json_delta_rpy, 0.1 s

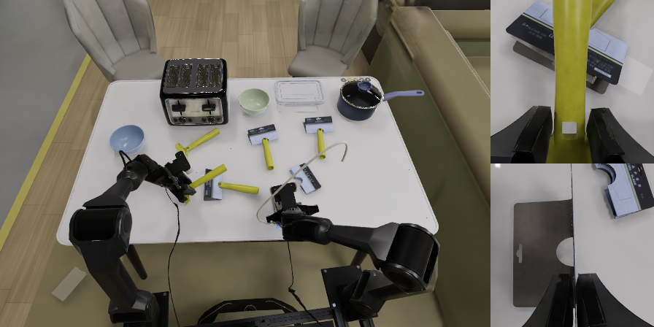R 258 -148 77, 52 -19 -83, 8 -96 26, 1. L 370 186 61, 14 -48 -87, -92 -40 7, 23. Camera -86 27 906, 54 -4 -84, -6 -100 0

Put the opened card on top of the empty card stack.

{"right": {"position": {"x": 0.1, "y": 0.3, "z": -3.1}, "rotation": {"roll": -2.7, "pitch": -0.1, "yaw": -0.1}, "grip": 0.00}, "left": {"position": {"x": 8.7, "y": 10.2, "z": 0.1}, "rotation": {"roll": 0.0, "pitch": 0.1, "yaw": 1.6}, "grip": 0.00}}
